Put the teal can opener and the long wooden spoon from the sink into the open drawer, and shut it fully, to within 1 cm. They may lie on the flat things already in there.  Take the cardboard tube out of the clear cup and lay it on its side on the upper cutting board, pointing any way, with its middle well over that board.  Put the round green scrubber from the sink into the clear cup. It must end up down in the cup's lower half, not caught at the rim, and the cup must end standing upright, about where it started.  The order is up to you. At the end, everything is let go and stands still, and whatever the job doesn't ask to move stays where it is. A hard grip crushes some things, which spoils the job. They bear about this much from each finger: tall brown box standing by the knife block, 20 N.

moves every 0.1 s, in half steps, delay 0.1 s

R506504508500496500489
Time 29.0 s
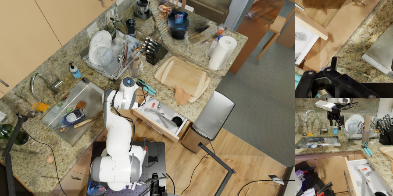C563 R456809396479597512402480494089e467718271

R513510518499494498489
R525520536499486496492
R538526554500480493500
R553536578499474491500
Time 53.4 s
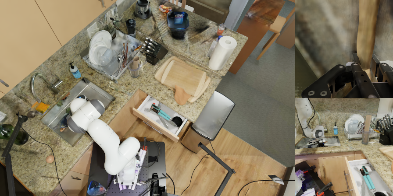C563 R378901398504600492455508589025e416745343

R510394503499478498490
R514378502499476498490
R516382501499476498490
R516394501499478498490
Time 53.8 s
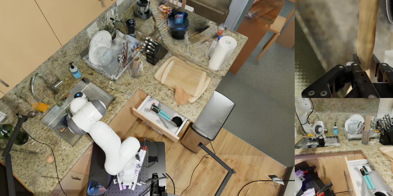C563 R379889400504600493449508586025e420738339

R514400502499480498490
R512404504499484498490
R511388509499484498490
R512372514499482498490
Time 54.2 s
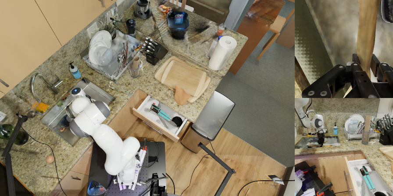C563 R380874400505600493443509582025e427730333

R525366522500476500490
R540368528500472500490
R569394539501464502490
R596422545501456502490
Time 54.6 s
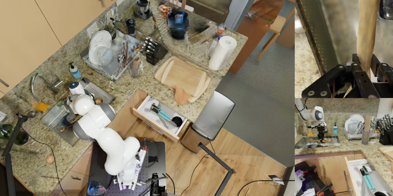C563 R382856402504600493436509576025e436723328

R632456551501448502490
R656480551501442502490
R673492547501436502490
R676494545502434503490
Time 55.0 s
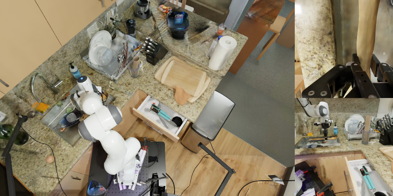C563 R400850409504600493420508559025e444719325

R675494540503430505490
R675492536505430507490
R674492529506428505490
R677492525506428505490
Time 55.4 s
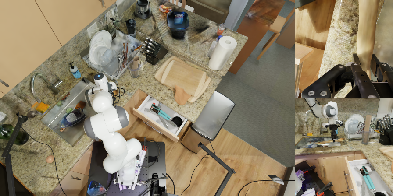C563 R427850414504600493405506531025e452717324

R677492515506428505490
R676492510506428505490
R678490502506426505490
R677490497508426504490
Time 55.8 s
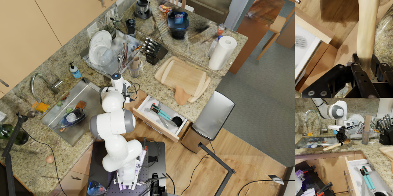C563 R454851415502600494400501498025e459716322

R678490489508428504490
R677490483507428503490
R676490476507428503490
R676490471507428503490
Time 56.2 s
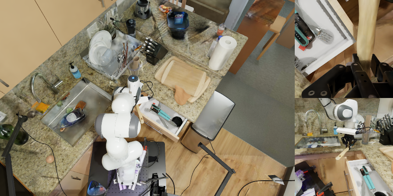C563 R480851411499600494407497464025e466715320

R672490466507430503490
R669490462507432503490
R651502464507440500490
R639514468507446500490
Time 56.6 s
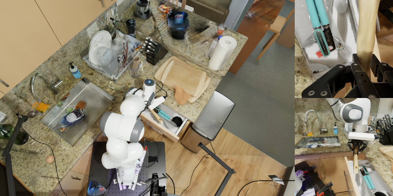C563 R504851404497600495423495436025e470715318

R608542480507456500490
R591570490504464499490
R566596503502474496490
R550614509500482493490
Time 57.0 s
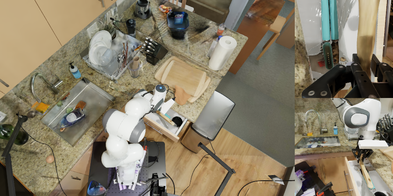C563 R518856397494600497438494422025e472717322

R538620515500488490490e494556629
R530618518499492491490e503560623
R528606519500494493490
R527594520502494496490
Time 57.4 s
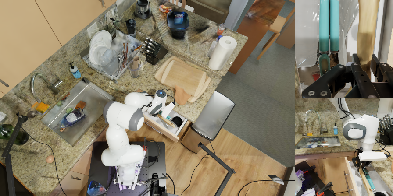C563 R520872395496600496441494420025e470722336

R527584525504496495490
R526578526505496497490
R522568524505496497490
R521558522503496498490
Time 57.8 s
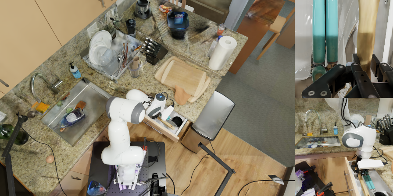C563 R520884395497600495441494419025e471728346

R519546521503496498490
R518536522505496497490
R517526524505496497490
R517516524506496498490
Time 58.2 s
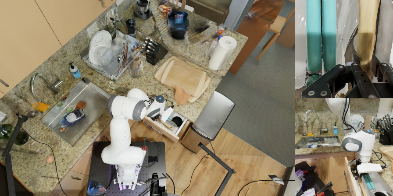C563 R520890394497600495441494419025e473732351

R517512524506496498490
R518508526506496498490
R518508526506498498490
R517508524
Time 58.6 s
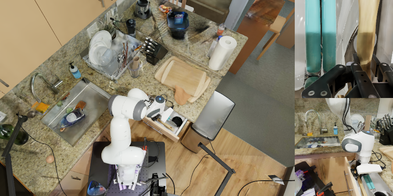C563 R520891394497600495442494419025e473733351

R515508521
R511506512
R506504505
R501502502
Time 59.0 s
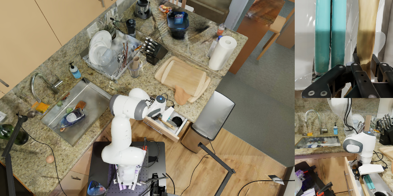C563 R522892397498600497442496419025e474734352

hold
hold
hold
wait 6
R499498498500500500514
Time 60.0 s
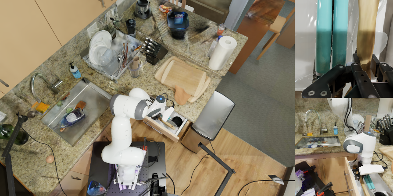C563 R522892397498600497442496418025e475734353

R499498498500500500509
R499498498500500500509
hold
hold
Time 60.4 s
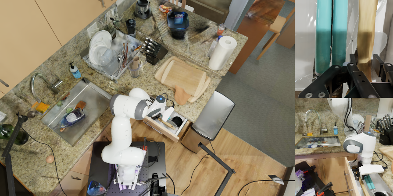C563 R522892397498600497442496418034e475734353

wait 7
R499486498
R500472500
R500450500
R496434498
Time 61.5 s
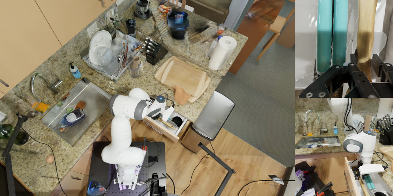C563 R523890397498600498442497418033e474733351

R492436496
R491444494496502505500
R490458490497512510500
R492470489496522515500
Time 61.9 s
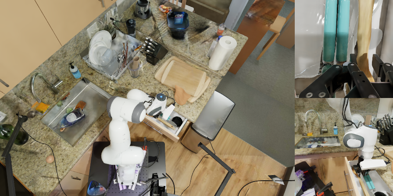C563 R523882398498600499442498419033e472728346

R495472486496536522500
R496470488498546528500
R499462491501558536500
R501456494504566541500
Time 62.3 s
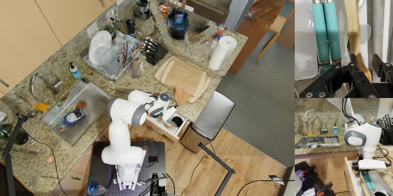C563 R521878395488599500430491429033e474726342

R500452493504570544500
R497452492504572544500
R490454483504572544467
R483456476504572544467
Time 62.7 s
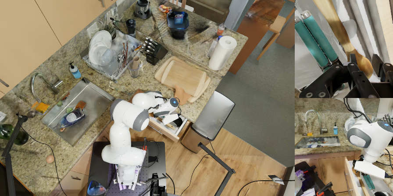C563 R520873393470595510413477456032e478723336

R468466451503564539470
R454474432502558538480
R437482407501550533491
R427486393502546530500
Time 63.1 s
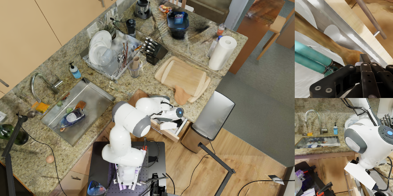C563 R517869386458588524409461483000e480721329

R424494392504542527500
R427498397505538524500
R442522418504530517500
R461546437504524512500
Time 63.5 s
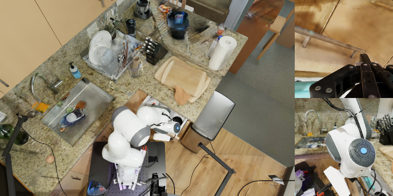C563 R506870370452581534414449501000e480717320

R482576461502514506500
R498600477498508504500
R512606489
R517606500494498502500
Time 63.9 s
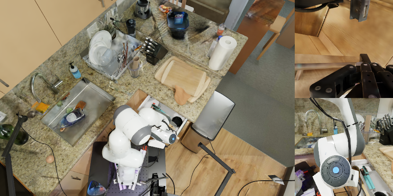C563 R500878364453578541416446508000e482719324

R525584512494496502500
R528560519497496502500
R525538519
R522524517
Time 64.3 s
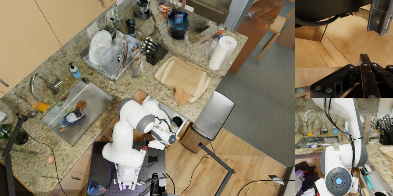C563 R501888364453579539416446508000e486726338

R518516512
R514512510
R513510508
R510510507
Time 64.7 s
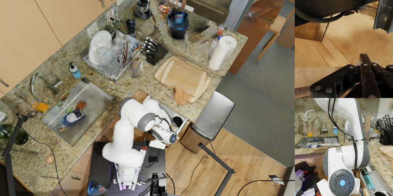C563 R502889365453579539416446508000e487728340

R509510506
R507510503
R503508500
hold
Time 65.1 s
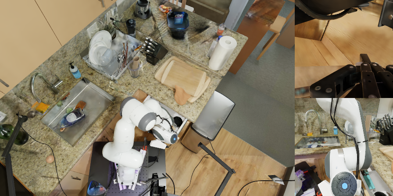C563 R504890366452578539417445508000e488729341

hold
hold
R498494501
R500494500
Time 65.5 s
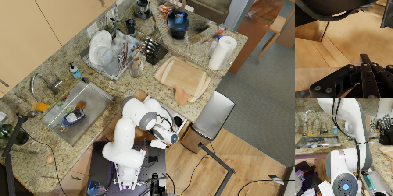C563 R504891366452579539417445508000e488730342

R500494500
R500494500
R500494500
R500494500
R500494500
R504496509
R508496519
R511498526
R514500534
R516502540497502500500
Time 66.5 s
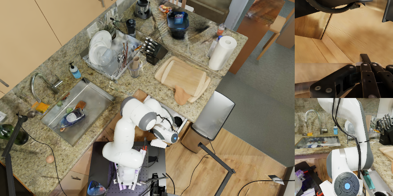C563 R505890368452578540416446507000e488729342

R517504542497502500500
R526506550500506493500
R538508564502510486500
R554510587505516479500
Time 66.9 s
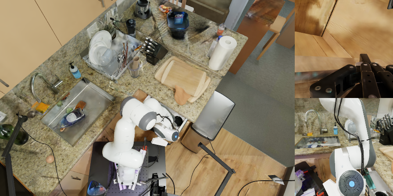C563 R507889372454578541416447507000e488730342

R567508602509518474500
R574508612511518470500
R578508617512516469500
R580508617512516469500
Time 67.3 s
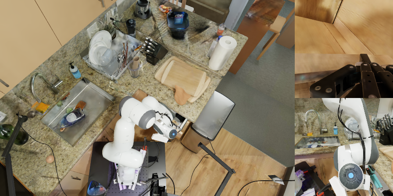C563 R515889383467581549412455514000e486730344

R581510614511518468500
R581510612510518469500
R579510608510516469500
R571510597508514473500
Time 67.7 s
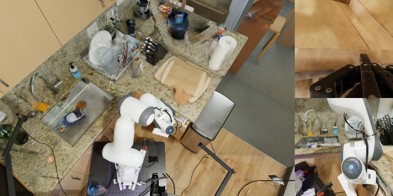C563 R525889397483580557408467520000e485732348

R564510587507512475500
R556510573505508482500
R548512561502506486500
R544512555500502490500
